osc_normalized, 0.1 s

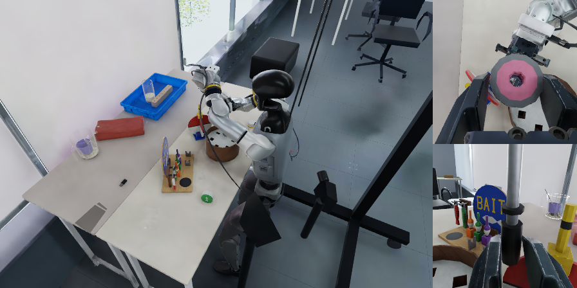R 302 -120 159, 49 87 9, 87 -49 4, 17. L 292 -125 284, -1 -63 -78, -100 6 -4, 40. Camera -102 813 966, 26 -66 -70, -93 -38 1

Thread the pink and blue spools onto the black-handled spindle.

[0.000, 0.000, 0.000, 0.000, 0.000, 0.000, 1.00, 0.001, -0.008, -0.007, 0.000, 0.000, 0.000, 1.00]
